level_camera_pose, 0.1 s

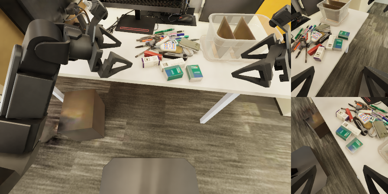R 265 262 256, -57 71 41, 59 0 81, 85. L -65 256 290, 79 50 36, 41 1 -91, 89. Base. Camera 461, 0 87 50, 100 0 0
R566565314443571541559500581085 L484564323579550536541501409089 B500500500

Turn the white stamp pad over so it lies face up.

R566565314443571541559500581086 B510500502
